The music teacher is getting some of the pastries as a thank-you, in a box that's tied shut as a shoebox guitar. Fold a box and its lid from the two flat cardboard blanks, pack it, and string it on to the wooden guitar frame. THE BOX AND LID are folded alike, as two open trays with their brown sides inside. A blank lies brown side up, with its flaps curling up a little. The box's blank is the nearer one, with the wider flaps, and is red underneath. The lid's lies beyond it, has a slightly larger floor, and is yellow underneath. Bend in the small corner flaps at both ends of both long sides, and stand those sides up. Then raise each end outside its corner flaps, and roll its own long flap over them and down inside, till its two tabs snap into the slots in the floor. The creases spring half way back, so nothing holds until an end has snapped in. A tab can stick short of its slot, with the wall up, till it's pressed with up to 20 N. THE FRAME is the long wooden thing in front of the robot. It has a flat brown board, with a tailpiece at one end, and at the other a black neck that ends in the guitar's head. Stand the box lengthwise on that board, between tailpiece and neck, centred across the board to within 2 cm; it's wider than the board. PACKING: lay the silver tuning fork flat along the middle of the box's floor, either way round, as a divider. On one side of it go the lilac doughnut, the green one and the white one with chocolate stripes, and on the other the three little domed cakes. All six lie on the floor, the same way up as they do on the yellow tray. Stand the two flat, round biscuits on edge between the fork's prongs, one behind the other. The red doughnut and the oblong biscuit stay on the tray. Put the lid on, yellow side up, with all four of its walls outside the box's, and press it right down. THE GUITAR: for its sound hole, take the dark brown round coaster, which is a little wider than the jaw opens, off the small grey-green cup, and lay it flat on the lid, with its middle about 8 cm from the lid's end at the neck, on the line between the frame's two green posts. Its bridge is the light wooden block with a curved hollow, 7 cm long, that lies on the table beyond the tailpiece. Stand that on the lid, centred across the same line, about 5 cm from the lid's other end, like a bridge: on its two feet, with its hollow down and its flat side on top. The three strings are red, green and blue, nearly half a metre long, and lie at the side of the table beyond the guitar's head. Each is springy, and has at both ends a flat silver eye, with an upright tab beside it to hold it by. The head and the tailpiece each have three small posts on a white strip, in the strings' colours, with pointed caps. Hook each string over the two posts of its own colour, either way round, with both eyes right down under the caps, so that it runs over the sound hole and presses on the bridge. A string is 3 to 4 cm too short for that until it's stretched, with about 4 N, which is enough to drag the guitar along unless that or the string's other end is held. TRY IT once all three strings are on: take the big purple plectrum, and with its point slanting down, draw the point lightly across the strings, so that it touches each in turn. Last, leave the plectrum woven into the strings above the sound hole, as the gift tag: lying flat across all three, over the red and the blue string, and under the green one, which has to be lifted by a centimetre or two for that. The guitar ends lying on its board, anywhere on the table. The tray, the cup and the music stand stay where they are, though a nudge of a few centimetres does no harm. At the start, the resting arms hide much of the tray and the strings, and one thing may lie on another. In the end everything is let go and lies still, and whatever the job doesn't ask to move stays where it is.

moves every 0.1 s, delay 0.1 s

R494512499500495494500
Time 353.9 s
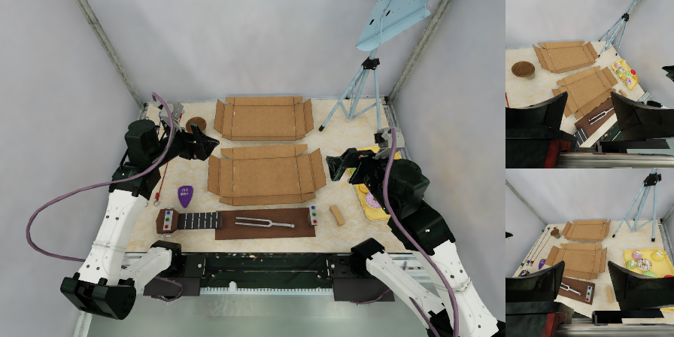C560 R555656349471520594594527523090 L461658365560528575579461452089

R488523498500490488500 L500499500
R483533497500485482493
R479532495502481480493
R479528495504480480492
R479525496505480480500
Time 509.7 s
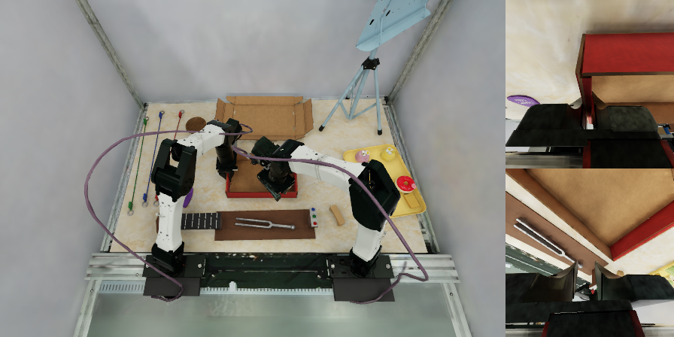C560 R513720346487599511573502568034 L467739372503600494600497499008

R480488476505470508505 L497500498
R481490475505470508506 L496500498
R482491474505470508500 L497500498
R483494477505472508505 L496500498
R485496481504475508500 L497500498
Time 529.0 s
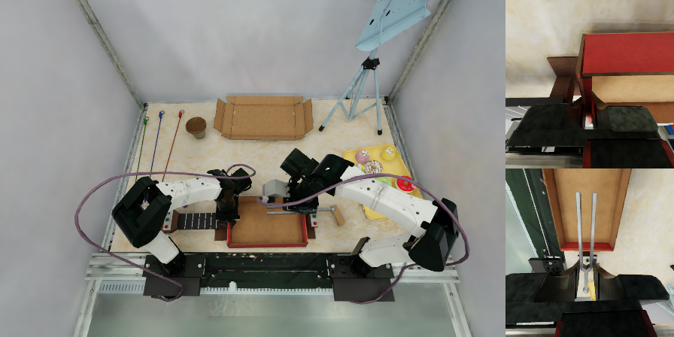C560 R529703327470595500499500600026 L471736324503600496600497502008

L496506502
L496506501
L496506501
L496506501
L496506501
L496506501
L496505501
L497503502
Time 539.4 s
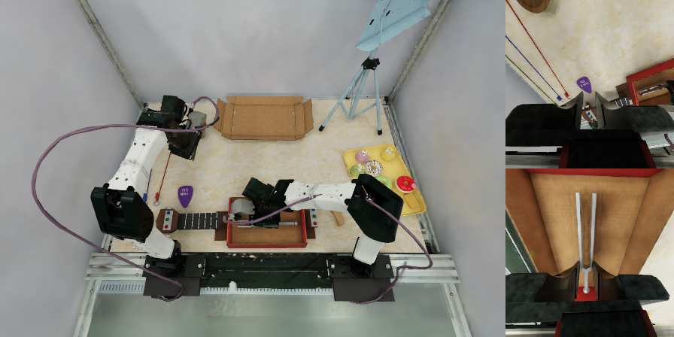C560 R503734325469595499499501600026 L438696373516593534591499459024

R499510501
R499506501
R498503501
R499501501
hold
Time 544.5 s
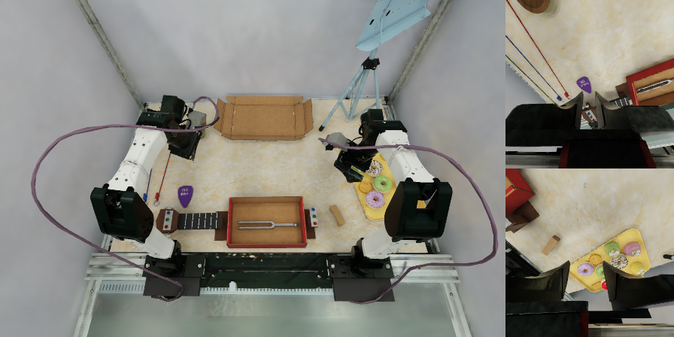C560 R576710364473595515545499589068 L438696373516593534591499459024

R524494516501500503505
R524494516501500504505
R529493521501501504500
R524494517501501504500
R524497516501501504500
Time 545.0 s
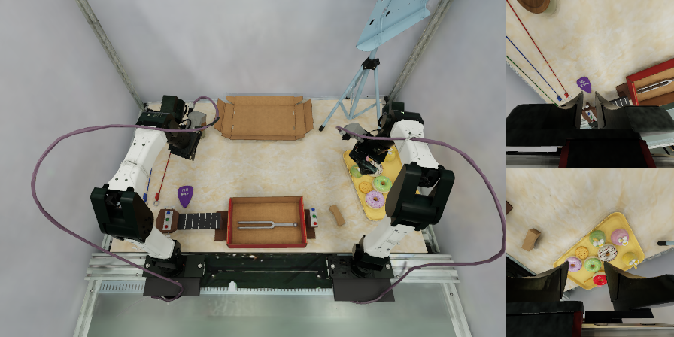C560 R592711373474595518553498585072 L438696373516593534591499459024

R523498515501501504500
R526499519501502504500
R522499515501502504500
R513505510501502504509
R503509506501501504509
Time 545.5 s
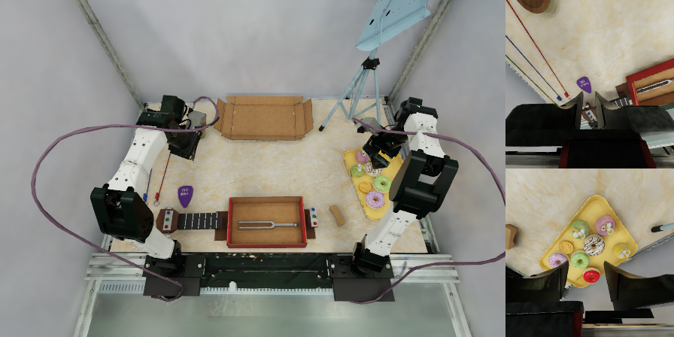C560 R605713379475595520560499580074 L438696373516593534591499459024

R500511507502501504506
R499514506501501504500
R497515504500501504500
R497514502500501504500
R497511502500502504500
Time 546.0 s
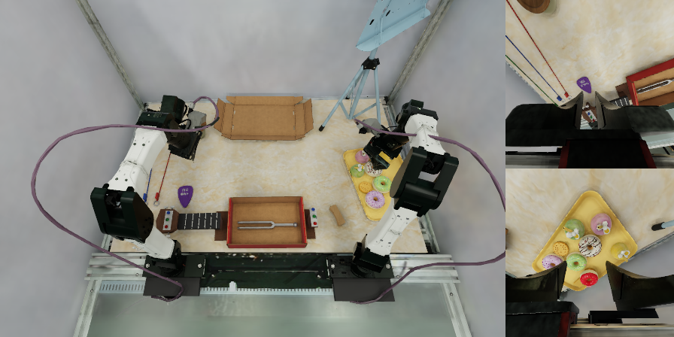C560 R607718381475595521561498579081 L438696373516593534591499459024

R498510501500502504500
R498510501500502504500
R497511500499502505500
R496509499499502505500
R495506500499501505500
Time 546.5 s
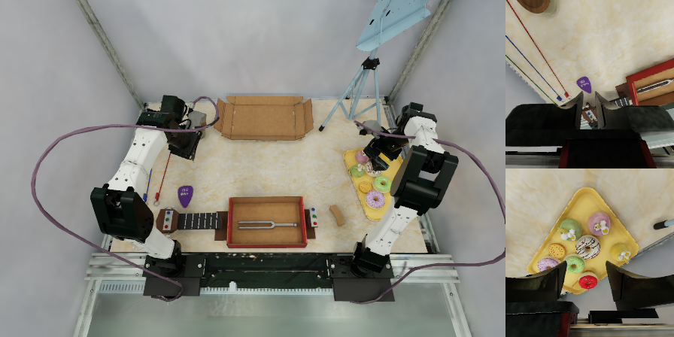C560 R608721382476594522562497578081 L438696373516593534591499459024

R494503499499501504500
R493502499499500504500
R493501498499500504500
R493502498499500504500
R493502498499500504500
R493502498499500504500
R493502498499500504500
R493502497499500504500
R493502497499500504500
R493501497499500504500
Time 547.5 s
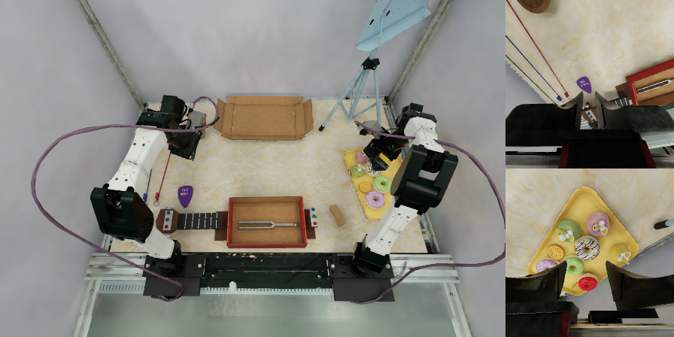C560 R608722382476594523563497578081 L438696373516593534591499459024

R494501498499500504500
R494500498499500504500
R494500498499500503500
R495500498499500503500
R495500498499500503500
R495500498499500503500
R495500498499500503500
R495500498499500503500
R495500498
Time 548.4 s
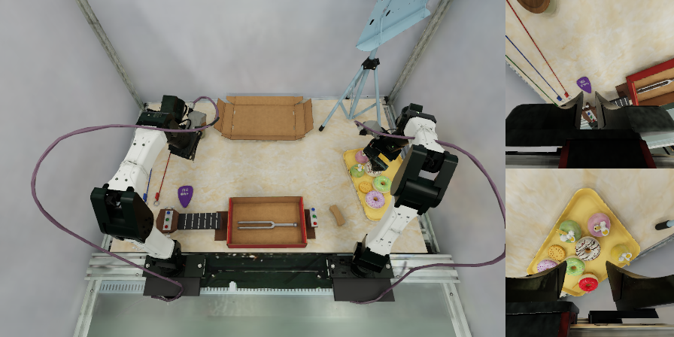C560 R608722382475594523563498578081 L438696373516593534591499459024

R496501498
R497501499
hold
hold
hold
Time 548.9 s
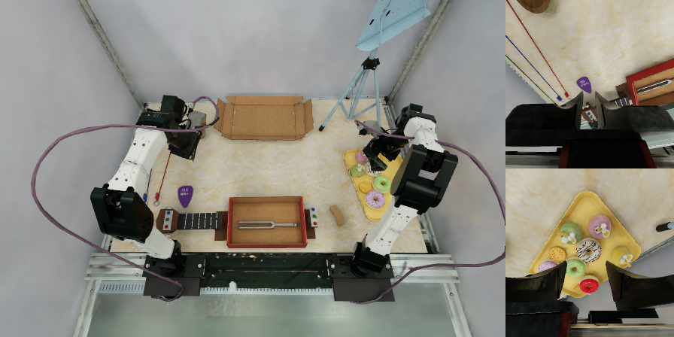C560 R607722382473594523563499577081 L438696373516593534591499459024

hold
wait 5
R503508503
R505517505
R505523506
R505526505
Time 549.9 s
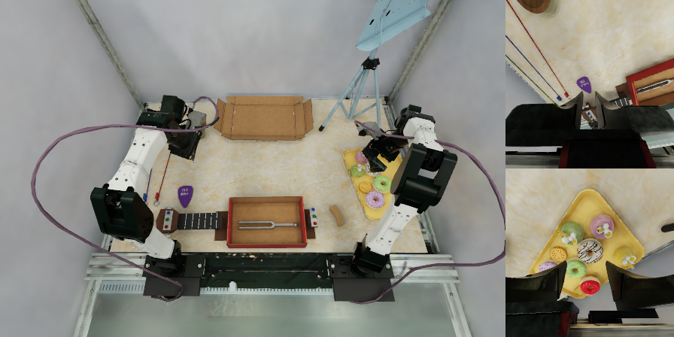C560 R607725382472594521563502577081 L438696373516593534591499459024

R504518504
R504515504503500499500
R505513505504500499500
R504515504503500499500
R504512503
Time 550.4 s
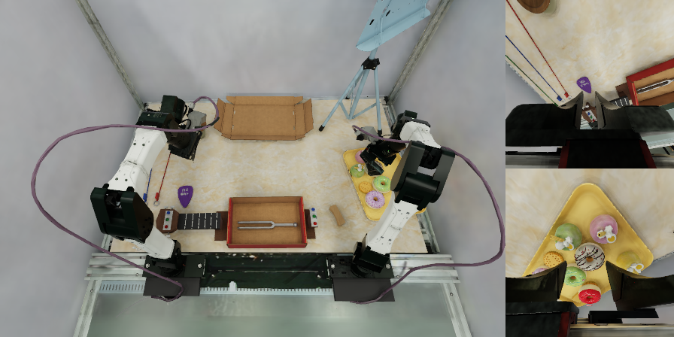C560 R607731382472594520564502577081 L438696373516593534591499459024

R504511504
R503509503
R503510503
R502512502
R503512502
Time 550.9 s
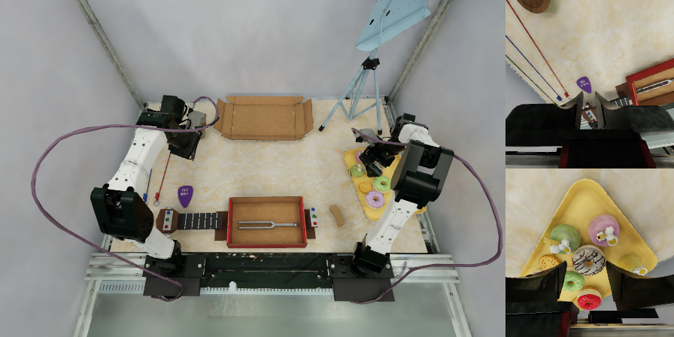C560 R607735383472594521564502577081 L438696373516593534591499459024

R503509501
R502506502
R503503502
R503502502
R502502501
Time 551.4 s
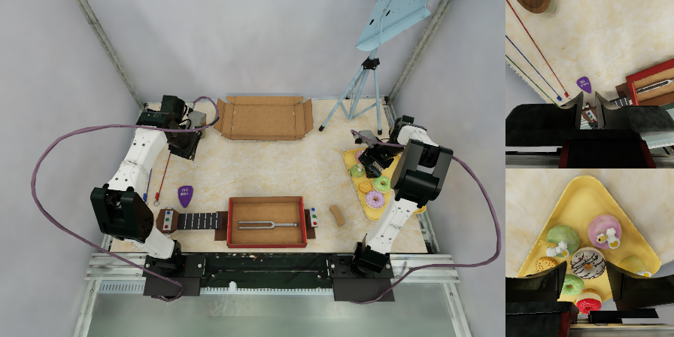C560 R607737383472594521564502577081 L438696373516593534591499459024

R502502501
R502502501
R502502501
R502502501
R502502501
R502502501
R502501500
hold
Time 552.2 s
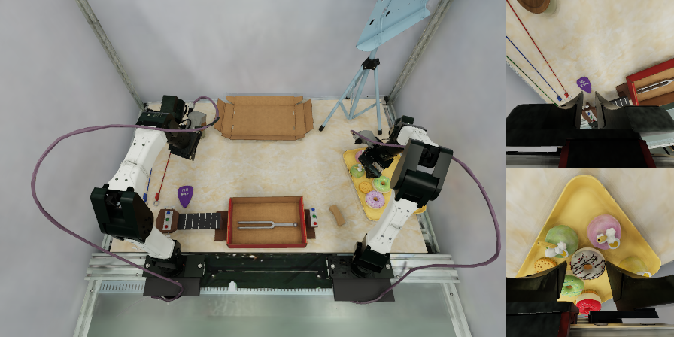C560 R607737383472594522564501577081 L438696373516593534591499459024

hold
hold
hold
hold
hold
R500499501501499500489
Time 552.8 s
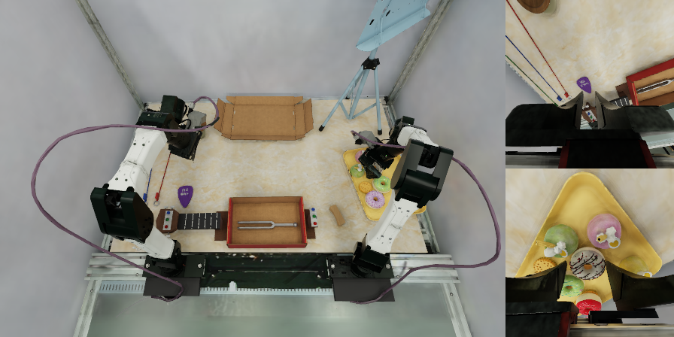C560 R608738383472594522564501577081 L438696373516593534591499459024

R500499501501499500489
R500499501500499500492
hold
hold
hold
R500499500500499499488
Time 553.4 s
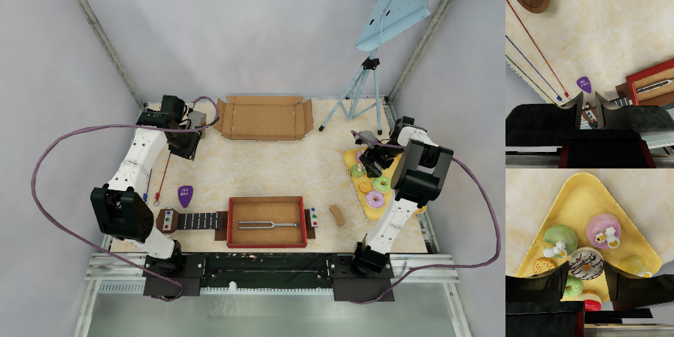C560 R608738383472594522564501577071 L438696373516593534591499459024

R500499501500499499488
R500499501500499499491
R500499501500499500492
R500499501500499499492
R500499501500500499493
R500476501
R500453500
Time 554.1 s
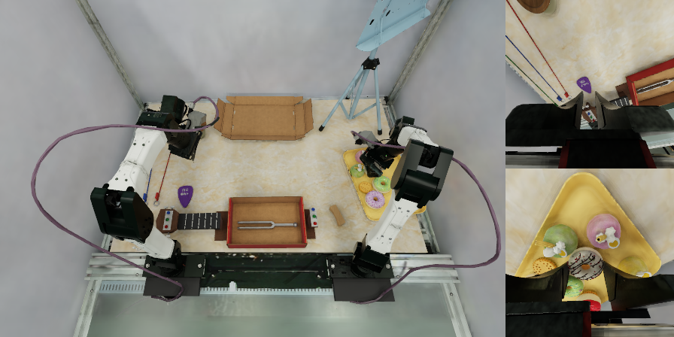C560 R608738383472594522564501577066 L438696373516593534591499459024

R499430500
R499413502
R498429499503500499490
R480441488501503500490
R462455478498507501490
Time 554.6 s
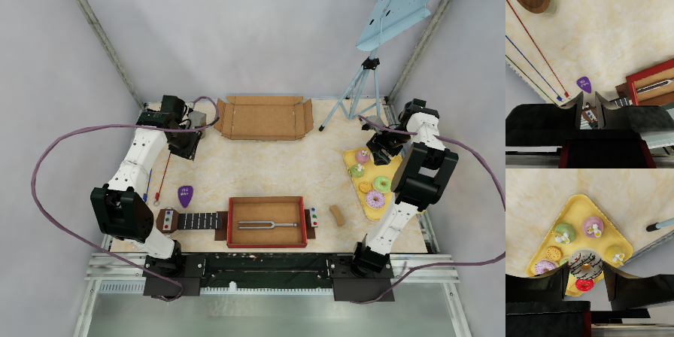C560 R609718386473593524564498577066 L438696373516593534591499459024

R451467475497509502490
R445476476498511501490
R449486478498512501490
R467493485498512500490
R471494490500513499490
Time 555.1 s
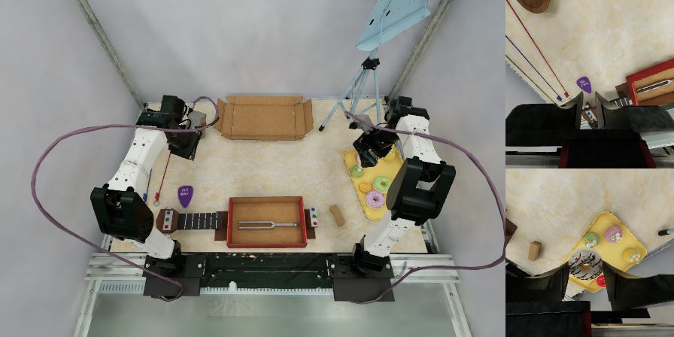C560 R591710377471593523568504573066 L438696373516593534591499459024

R470494492501513498490
R462493489502514498490
R470490493503511498490
R470490494504512498490
R470492494503514498490
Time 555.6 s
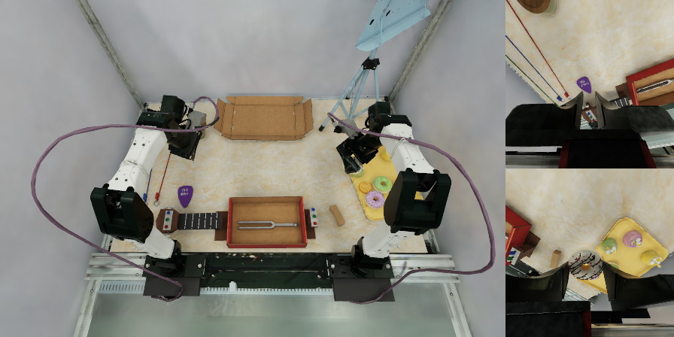C560 R578710371472593523575506566066 L438696373516593534591499459024

R462495491502514498490
R470493494503512498490
R471492495504513498490
R471493495504515498490
R463494492504515499490
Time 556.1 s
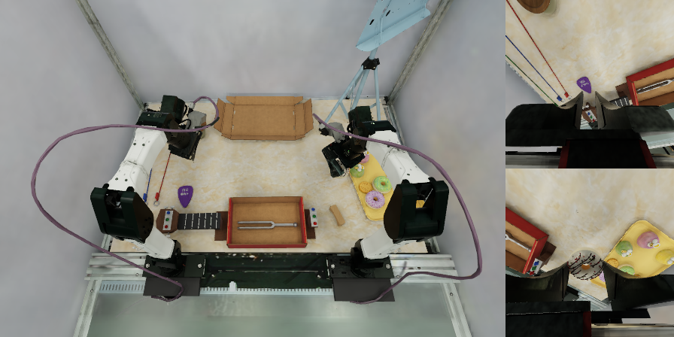C560 R565710367474594524581507559066 L438696373516593534591499459024

R469493495504512499490
R471493496504514499490
R470492496505515499490
R462493493505515499490
R470493495505513500490
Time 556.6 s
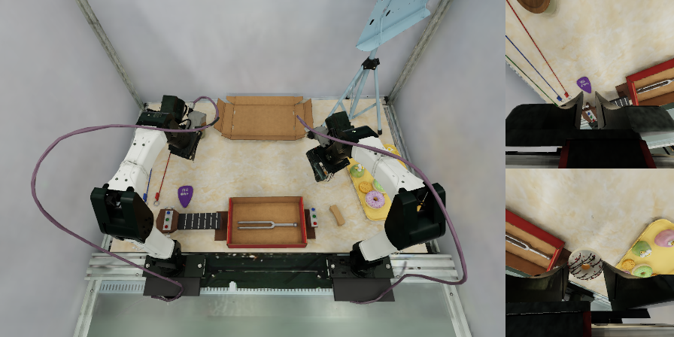C560 R551710362477594524585508551066 L438696373516593534591499459024

R471492497505514500490
R471493497505516500490
R463493494505516500490
R468493497506513500490
R468493499506514500490
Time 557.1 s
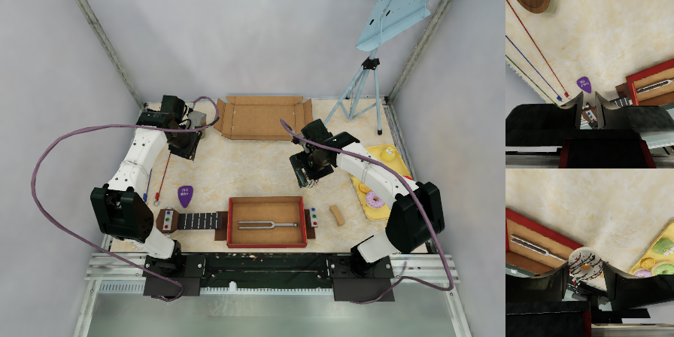C560 R537709356479594525589509544066 L438696373516593534591499459024

R467493502506516500490
R459493499506516500490
R465491503506513501490
R465489504507515502490
R464488504507516502490
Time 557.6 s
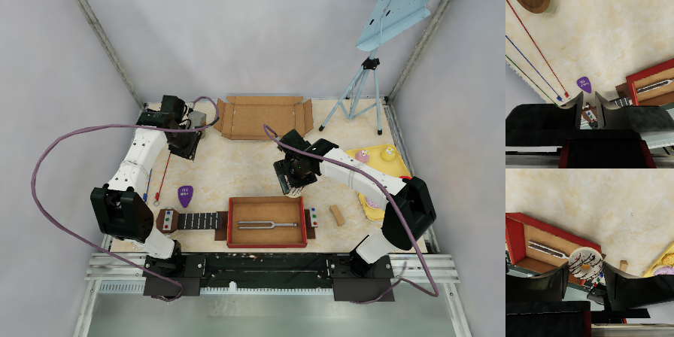C560 R525711350482595525593508536066 L438696373516593534591499459024

R456489501507516502490
R465490502506513501490
R467491501506514501490
R467490500506515500490
R459489497506516501490
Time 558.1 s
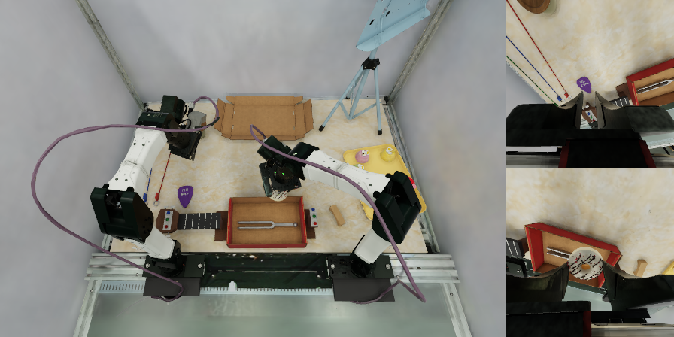C560 R512710347484595528596509525066 L438696373516593534591499459024

R466490498506513501490
R467491498505514501490
R467491499505515500490
R459490497506515501490
R467491497506512501490
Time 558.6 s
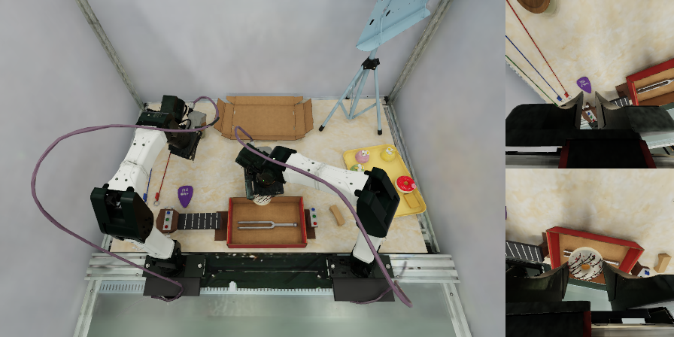C560 R497710343486595529598510515066 L438696373516593534591499459024

R473500497506512500490
R478505501506512500490
R476508503507512500490
R479506502507510500490
R484505505507508501490
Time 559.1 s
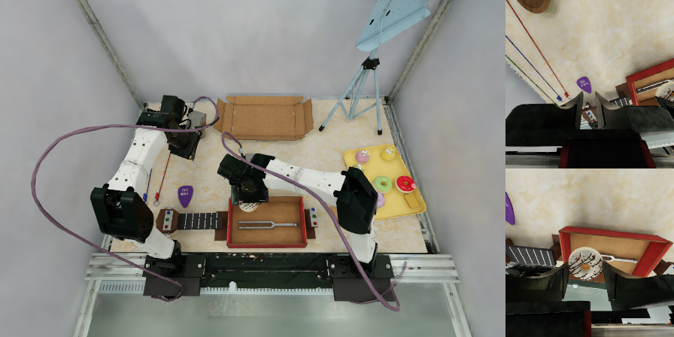C560 R488714339490595529599509506066 L438696373516593534591499459024

R488502509508506503490
R491502511508505503490
R492504511508504502490
R496508509507504501490
R498510508507503500490
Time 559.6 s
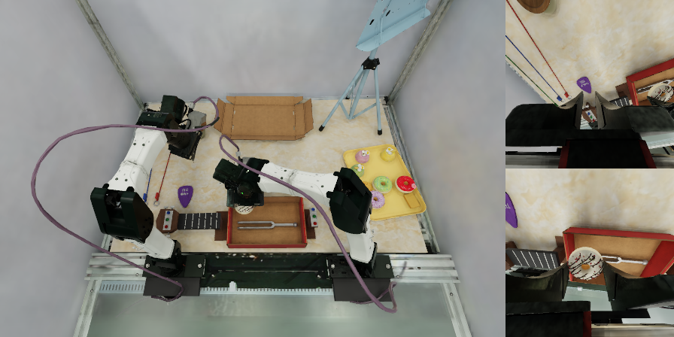C560 R484717338489595530599511503066 L438696373516593534591499459024

R498511508507503499490
R497510508507503499490
R497506509507503500490
R498504508507503500490
R499502507507503499490
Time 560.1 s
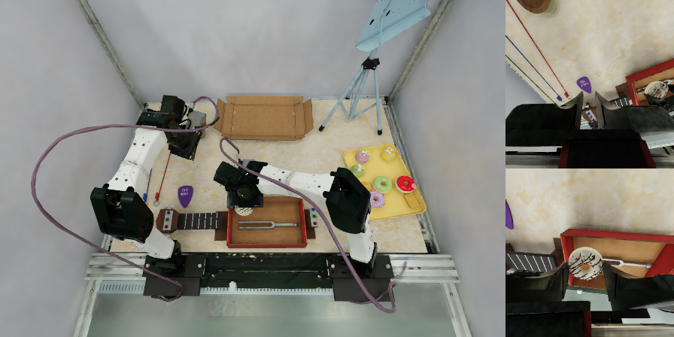C560 R484720338489595530599511503066 L438696373516593534591499459024

R498500508507503500490
R498499508507503499490
R498499507507503499490
R499499507507503499490
R499499507506503499490
R499499507506503499490
R499499507506503499490
R499499507506503499490
R499499507506503499490
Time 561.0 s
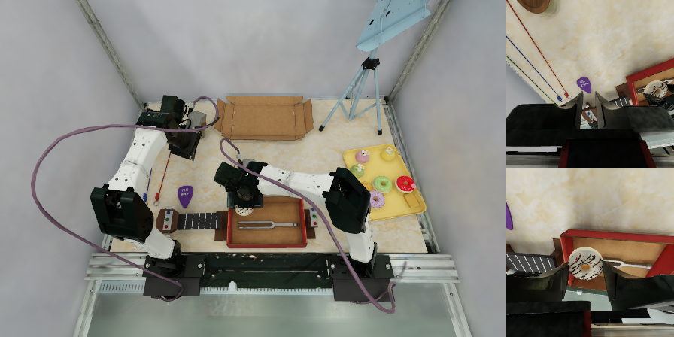C560 R484721339489595530599511503066 L438696373516593534591499459024

R499499506506503499490
R498498505505502500490
R498498503504501501490
R498498502
R499499502
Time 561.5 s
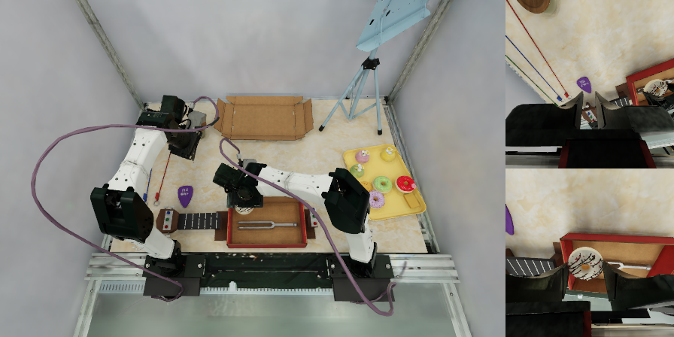C560 R484721340490593534600510501066 L438696373516593534591499459024

R499499501
hold
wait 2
R500507500
R500514501
R500521501
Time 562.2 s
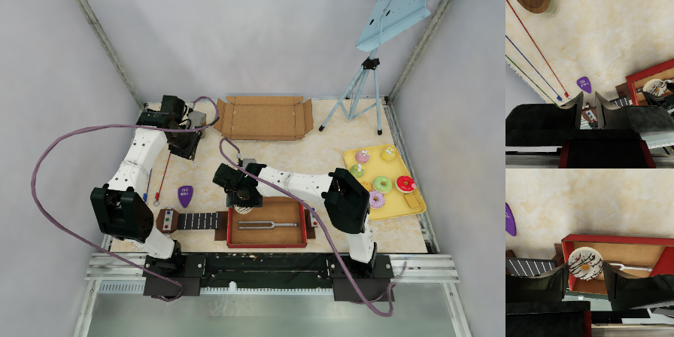C560 R484722340490593536599510501066 L438696373516593534591499459024

R499523501
R497523502
R497520502
R497516503
R497510503
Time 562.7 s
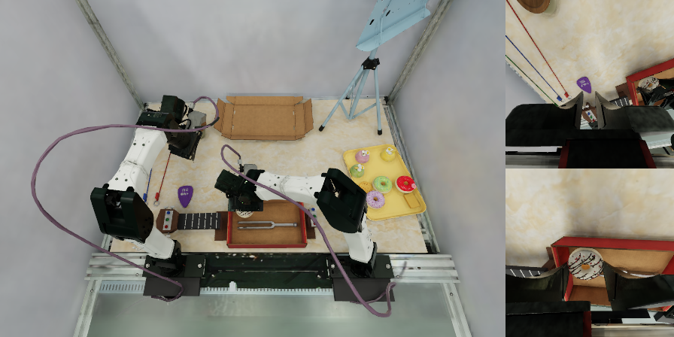C560 R484730340491593535600510501066 L438696373516593534591499459024

R498508502
R498509502
R500511502
R501513501
R501512501
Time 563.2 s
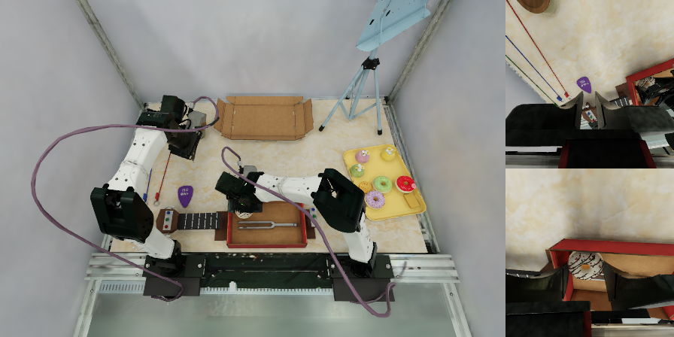C560 R483733340490593536599511501066 L438696373516593534591499459024

R501508501
R500505502
R500503502
R501503501
R502503501
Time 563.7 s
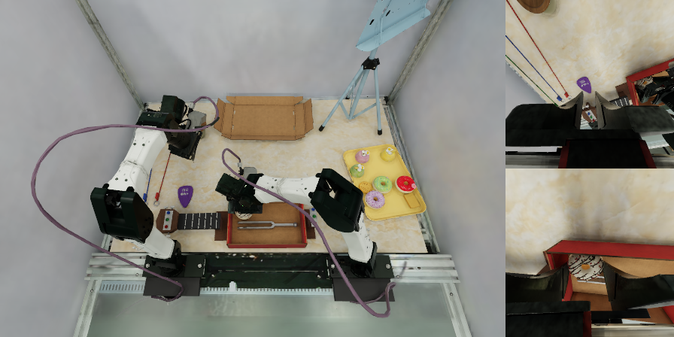C560 R483735340489593536599511501066 L438696373516593534591499459024

R502503501
R502502501
R502502501
R502502501
R502502501
R502502501
R502502501
R502502501
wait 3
